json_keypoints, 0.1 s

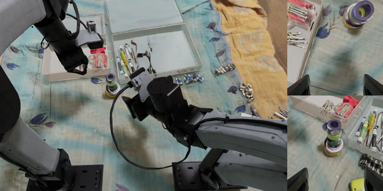R 237 11 134, 67 57 -48, 65 -76 0, 64. L 327 182 172, 11 -11 -99, -87 -50 -4, 61. Camera -61 -4 638, 50 -3 -87, -3 -100 2
{"right": {"points": [156.9, -56.9, 192.1, 209.5, 43.4, 134.4, 264.1, -20.7, 134.2]}, "left": {"points": [313.8, 194.9, 290.7, 291.6, 161.3, 170.5, 361.9, 202.0, 173.7]}}

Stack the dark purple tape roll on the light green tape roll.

{"right": {"points": [157.0, -57.1, 191.9, 209.5, 43.4, 134.3, 264.3, -20.7, 134.1]}, "left": {"points": [314.6, 193.5, 292.4, 293.2, 159.2, 172.3, 363.7, 200.1, 175.7]}}
